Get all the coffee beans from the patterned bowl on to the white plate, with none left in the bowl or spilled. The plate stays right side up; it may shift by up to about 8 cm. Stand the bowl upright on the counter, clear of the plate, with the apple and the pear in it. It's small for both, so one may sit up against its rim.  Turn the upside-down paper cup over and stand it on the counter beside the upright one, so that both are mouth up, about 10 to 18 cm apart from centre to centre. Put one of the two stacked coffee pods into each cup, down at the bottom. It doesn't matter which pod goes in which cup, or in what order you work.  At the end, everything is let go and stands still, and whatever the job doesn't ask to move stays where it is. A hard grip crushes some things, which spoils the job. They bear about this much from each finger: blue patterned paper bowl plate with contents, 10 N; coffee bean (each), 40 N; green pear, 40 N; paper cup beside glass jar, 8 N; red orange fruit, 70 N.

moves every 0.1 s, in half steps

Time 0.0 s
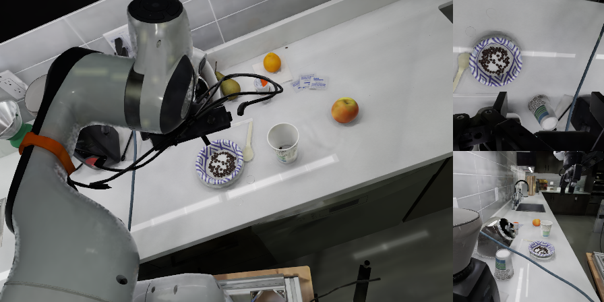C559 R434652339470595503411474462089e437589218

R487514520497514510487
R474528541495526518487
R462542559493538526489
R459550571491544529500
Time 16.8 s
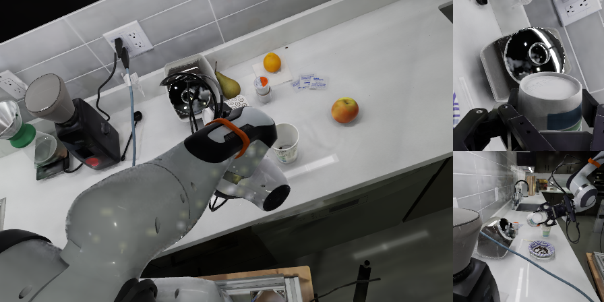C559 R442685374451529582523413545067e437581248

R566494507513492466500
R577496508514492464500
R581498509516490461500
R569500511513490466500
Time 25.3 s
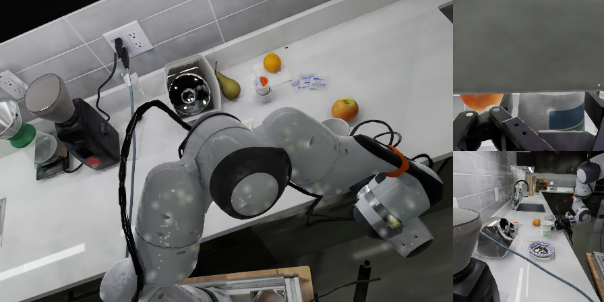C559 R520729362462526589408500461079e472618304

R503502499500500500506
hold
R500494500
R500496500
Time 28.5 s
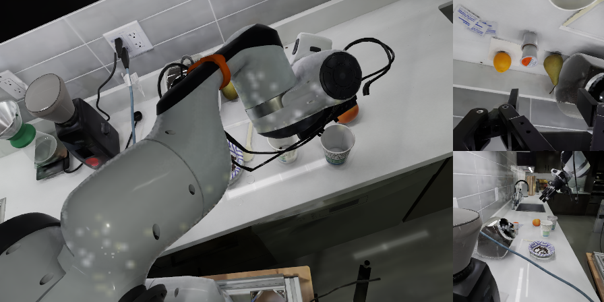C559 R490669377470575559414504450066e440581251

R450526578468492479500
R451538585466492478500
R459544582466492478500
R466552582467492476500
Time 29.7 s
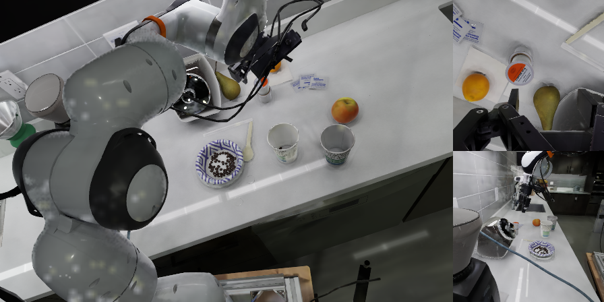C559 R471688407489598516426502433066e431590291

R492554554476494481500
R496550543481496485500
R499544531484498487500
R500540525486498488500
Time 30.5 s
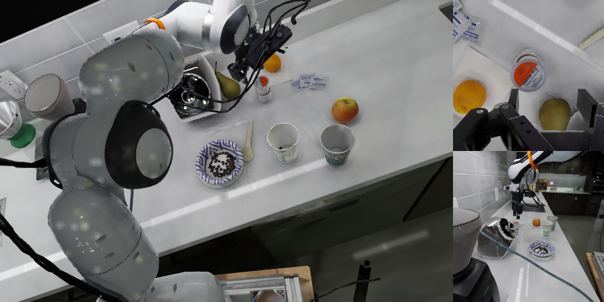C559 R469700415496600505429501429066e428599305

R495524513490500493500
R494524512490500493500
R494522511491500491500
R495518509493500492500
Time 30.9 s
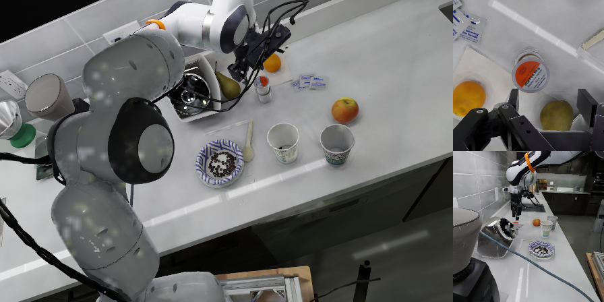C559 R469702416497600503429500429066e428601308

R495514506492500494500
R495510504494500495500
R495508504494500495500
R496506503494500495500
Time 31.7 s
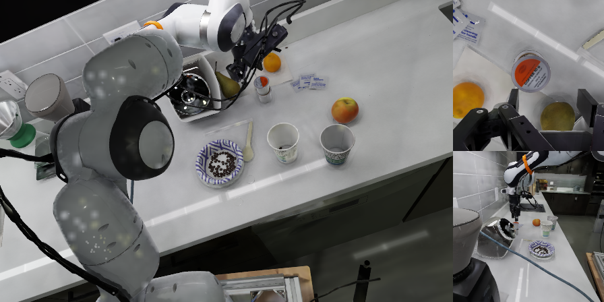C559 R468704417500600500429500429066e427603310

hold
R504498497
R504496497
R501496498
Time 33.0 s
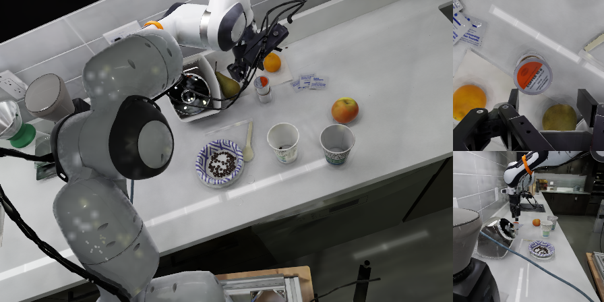C559 R469703417501600500429500430066e427603310

R522502500
R521502502500502500500
R522504505501502503500
R522504505
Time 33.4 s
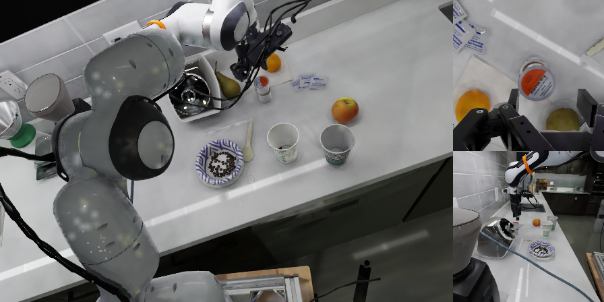C559 R472703416501600499428501431066e427603310

R517504507
R511506508
R506506510
R503506511
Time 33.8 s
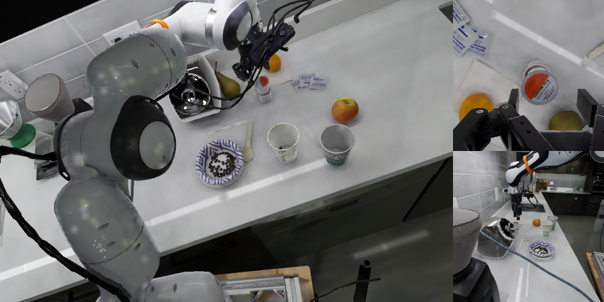C559 R473703416501600499427500431066e428603310

R502506510
R503506508
R503506508
R501506507
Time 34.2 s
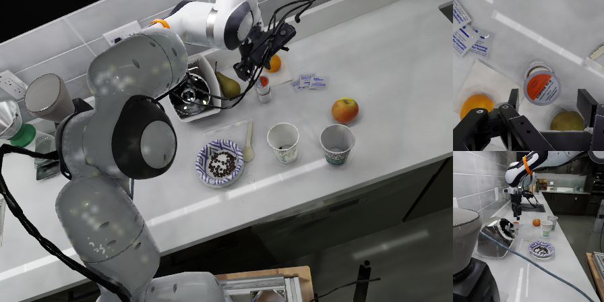C559 R474703417501600499427500432066e428604311

R497504505
R496500503
R496498503
R497498501
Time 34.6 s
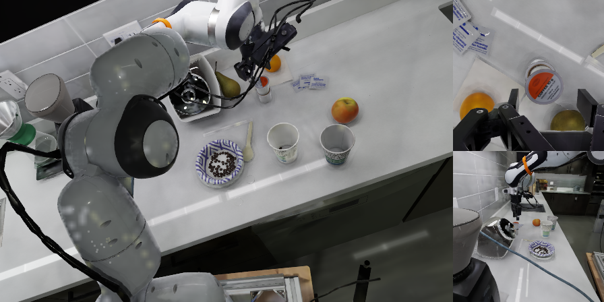C559 R474704417500600500428500431066e428604311

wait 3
R499516497
R499532497
R500542496
R502546496
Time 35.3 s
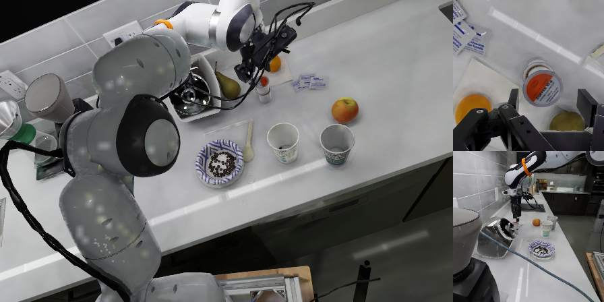C559 R473707417499600499428498431066e429605312

R503540499
R504532500
R503520499
R503512499
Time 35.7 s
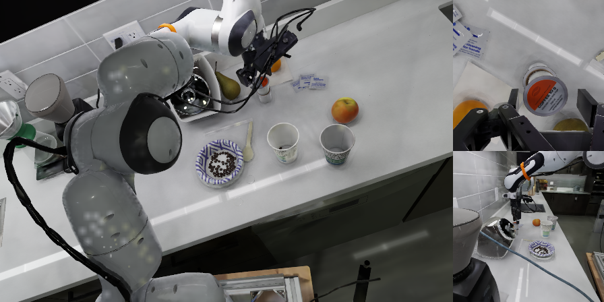C559 R474711417499600498428498431066e428607314

R503506499
R501504498
R501504498504502497476
R501504498504502497476
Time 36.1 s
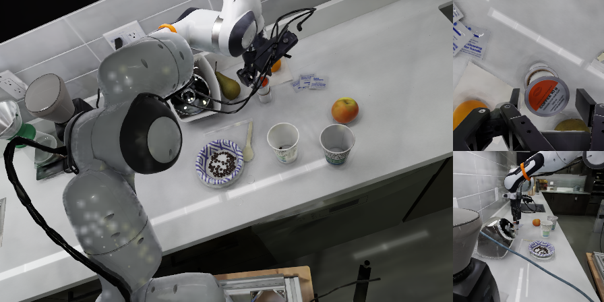C559 R474711417499600498428498431063e428607314

R499504497504502497479
R497502496503502499490
R497500494
R495502493
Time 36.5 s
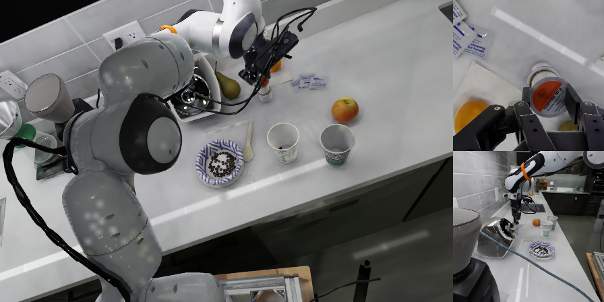C559 R475712418500600500428500431043e428607313

R495500493
R494500495
R497500496
hold
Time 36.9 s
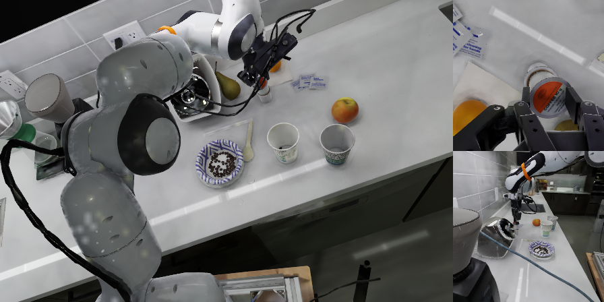C559 R474712417500600500428500431043e428606313

hold
hold
R503470499
R504440497
R507418474498516499500
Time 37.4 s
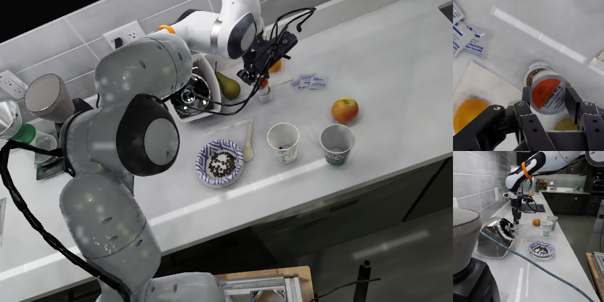C559 R474709417500600501426501432043e428605311

R511400449498528499500
R513406423496538500500
R513418405496544500500
R508444421496532500500
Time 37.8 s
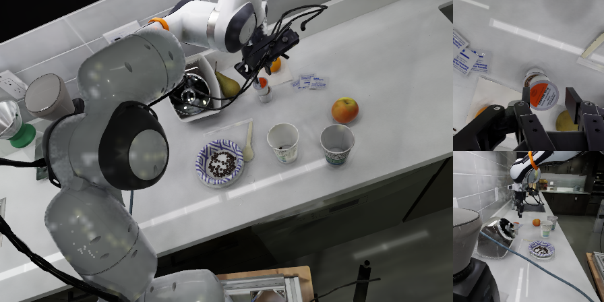C559 R476697410500600502415501448043e428598304

R507460418496534500500
R509468414496538500500
R512474407495544497500
R516476405497546496500
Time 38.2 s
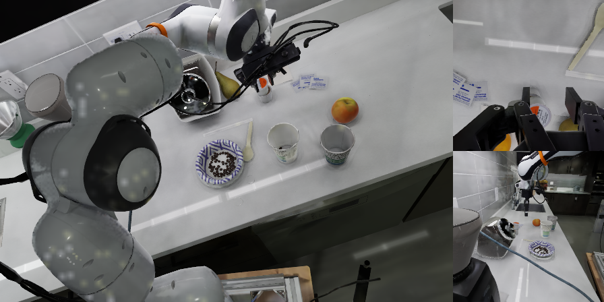C559 R478694398499600499406499467043e428592295

R516478405499546497500
R514480404501548498500
R513480405501548498500
R515480406504548497500
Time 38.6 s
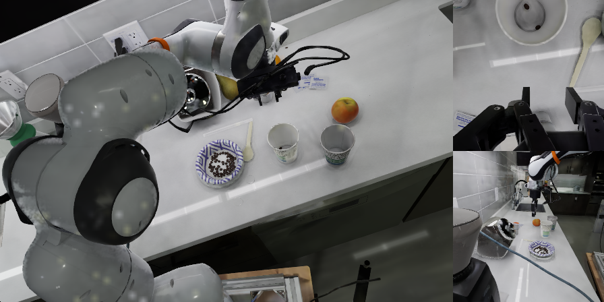C559 R481694384499600498400499492043e431586284

R513480414504544497500
R510480424504540497500
R510478438504534497500
R510478460504522497500
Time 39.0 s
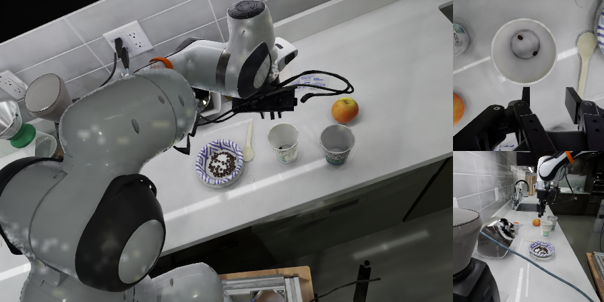C559 R481694373499600499401499512043e435583273

R511478470504518497500
R516480474502516496500
R519480476502516496500
R521480477503514495500
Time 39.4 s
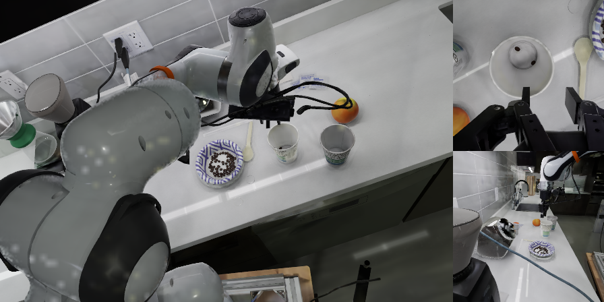C559 R481694368498600499402498521043e437582268

R523478478503512495500
R525478479501512494500
R525478479501512494500
R527478483501510494500
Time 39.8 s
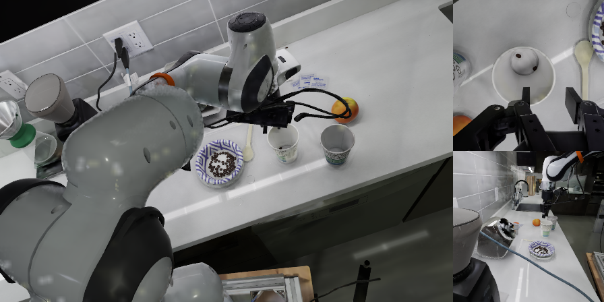C559 R481694365498600499404498526043e438582264

R525478486502508496500
R524478492502504496500
R524478497501502494500
R525480500501502494500
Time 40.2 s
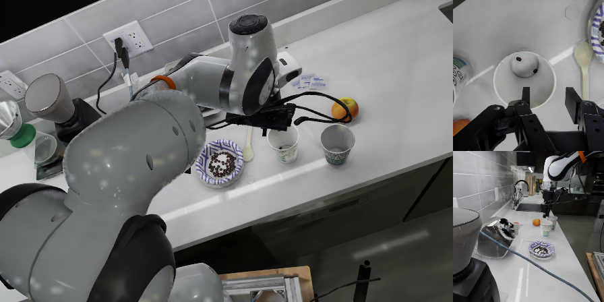C559 R481694364497600499404498528043e439582263

R525480500501502494500
R525480500501502494500
R522480500
R517484502
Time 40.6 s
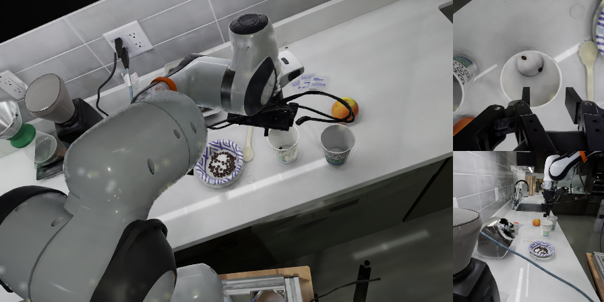C559 R483693364499600500404499529043e439582262

R510488503
R504494505
hold
hold
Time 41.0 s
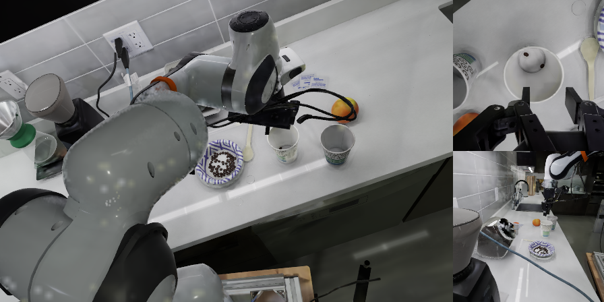C559 R484691364500600501404500529043e440582261

hold
R502502496
R502502496
R503502499
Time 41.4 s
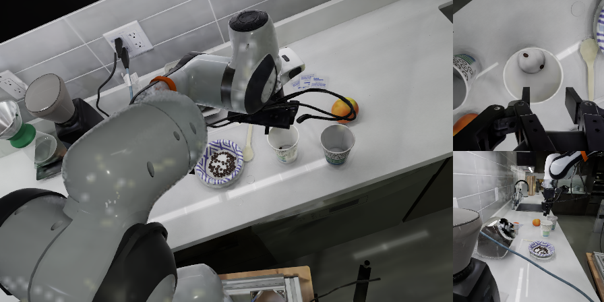C559 R484691364500600501404500529043e439582261

hold
hold
hold
hold
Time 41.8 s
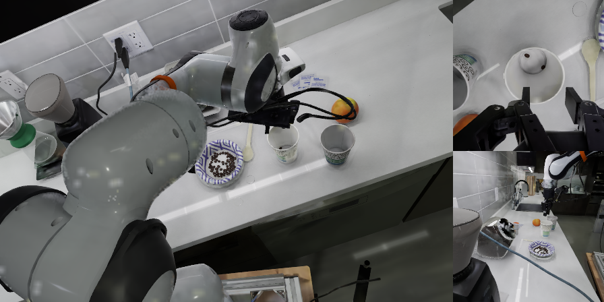C559 R484692364500600500404501529043e439582262

hold
hold
hold
R492504528500498500524
R486508558500498500524
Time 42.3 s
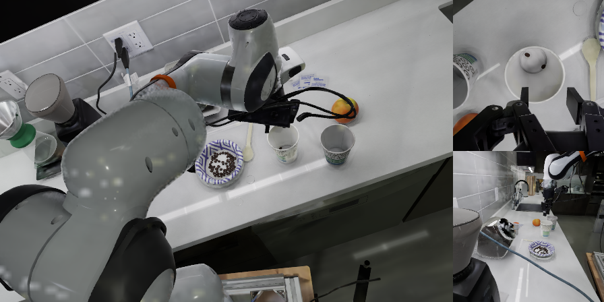C559 R484691365501600500404501529050e439582264

R479514584501496503521
R483516577499496502511
R484520582500492500500
R486520587500488500500
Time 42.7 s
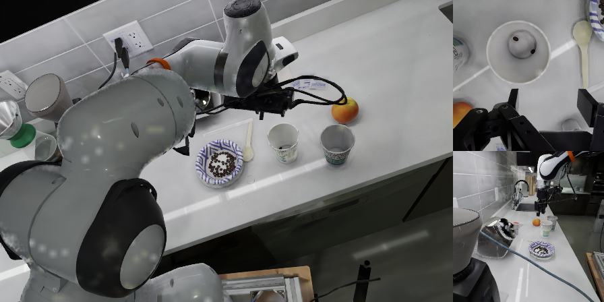C559 R481693375500600500404500529067e434583274

R483518597500486500500
R488514579500488500500
R489514582500488500500
R486514587500486500500
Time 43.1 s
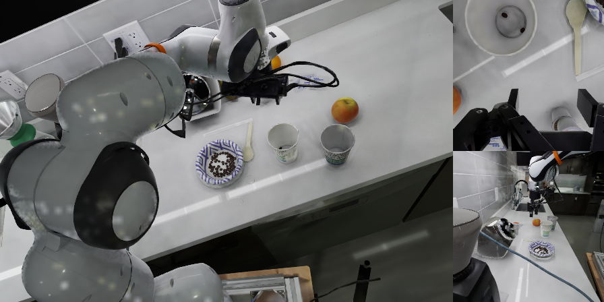C559 R478695387501600500403501524067e430587285

R486514596501484503500
R491512579501486503500
R494514580500484500500
R494516585500482500500
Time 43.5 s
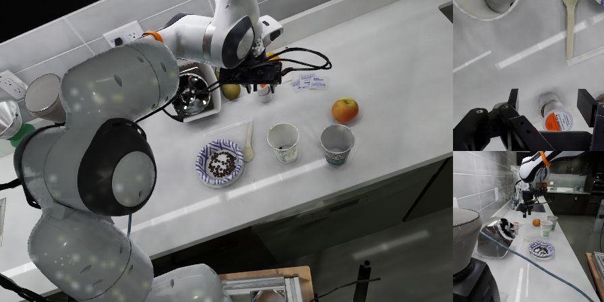C559 R475697398501600499402501518067e427592295

R492514588502480501500
R494512580501482503500
R498518569501484503500
R500522556501486503500
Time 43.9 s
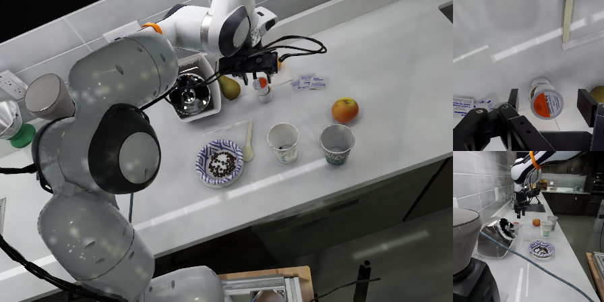C559 R473699408501600499401501511067e425597303

R502524548504488502500
R501522541504488502500
R499516536504490502500
R500512534504490502500
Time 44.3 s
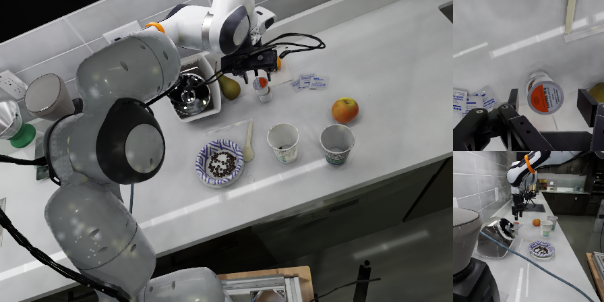C559 R473703412502600498400502507067e425601308

R499510531503492504500
R500510530504492505500
R500510530504492505500
R500508525503492504500
